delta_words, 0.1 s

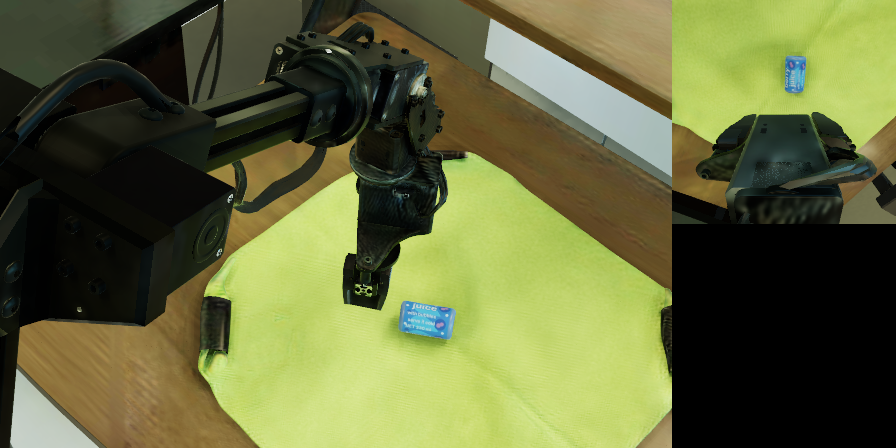R 24 566 414, -2 100 -3, -17 -3 -98, 50. Camera 622, 0 79 62, 100 0 0

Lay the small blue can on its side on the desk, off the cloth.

R right 34 up 12 near 18 tipaway 1 cw 2 tipright 1 open 2
